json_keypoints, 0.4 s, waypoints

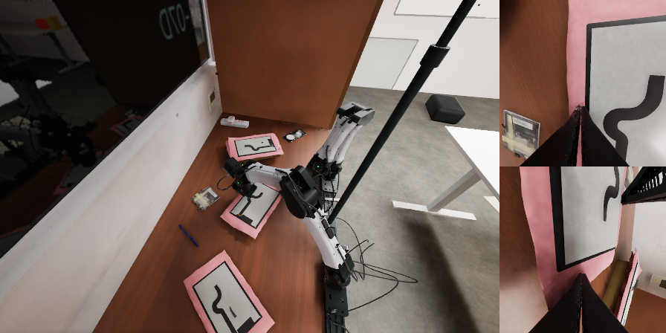R 243 -125 52, 75 -7 -66, 63 -23 74, 0. L 405 -55 54, 8 -32 -94, -91 36 -20, 0. Camera 257 492 835, 15 -67 -73, -98 -21 0
{"right": {"points": [152.8, -116.1, 130.2, 236.8, -122.4, 44.1, 249.3, -127.0, 59.0]}, "left": {"points": [394.9, -17.0, 167.0, 395.6, -51.7, 51.7, 413.8, -59.0, 55.7]}}

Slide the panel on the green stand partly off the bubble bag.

{"right": {"points": [152.9, -116.5, 128.3, 235.7, -122.6, 41.1, 248.4, -127.2, 55.8]}, "left": {"points": [363.2, -4.8, 165.5, 359.8, -35.8, 49.2, 378.1, -43.2, 52.4]}}
